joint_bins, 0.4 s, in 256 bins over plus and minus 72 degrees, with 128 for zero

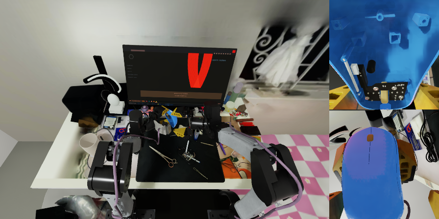R joints 15 97 59 9 -58 84, 370 28 210, 22 94 -26, -37 -16 -91, 90. L joints -4 100 45 47 52 75, 420 62 200, 56 -83 -8, -33 -13 -93, 57. Camera -52 77 812, 64 0 -77, 0 -100 1

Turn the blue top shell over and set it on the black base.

129 129 128 131 129 129 202 128 128 128 128 128 128 143
